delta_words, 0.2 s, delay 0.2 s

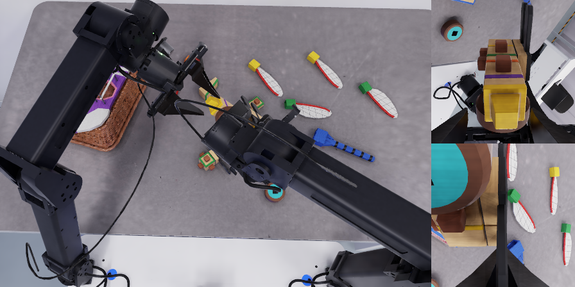R 106 594 284, 23 72 65, 66 -61 45, 5. L -15 544 319, 77 60 -24, 63 -64 44, 46. Camera 824, 0 92 39, 100 0 0

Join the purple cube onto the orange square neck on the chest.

R right 2 down 1 near 1 tipright 1 close 5 L left 7 down 2 near 1 tipnear 1 tipleft 2 close 1
